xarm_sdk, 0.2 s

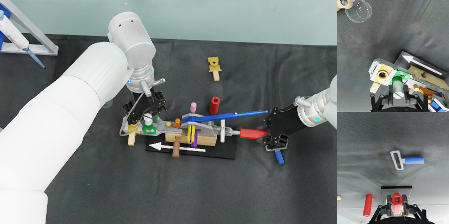R 544 -144 67, 1 49 -87, -100 1 0, 20. L 547 124 110, -9 -7 -99, 45 -89 2, 19. Camera 141 45 955, 45 4 -89, 8 -100 0
right.set_servo_cartesian([544.1, -143.9, 66.6, -179.9, 29.1, -90.8])
right.set_gripper_position(241)
left.set_servo_cartesian([546.5, 123.9, 109.6, 178.8, 6.3, 26.9])
left.set_gripper_position(226)

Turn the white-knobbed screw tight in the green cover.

right.set_servo_cartesian([543.6, -137.0, 66.6, -180.0, 29.3, -90.7])
right.set_gripper_position(208)
left.set_gripper_position(192)
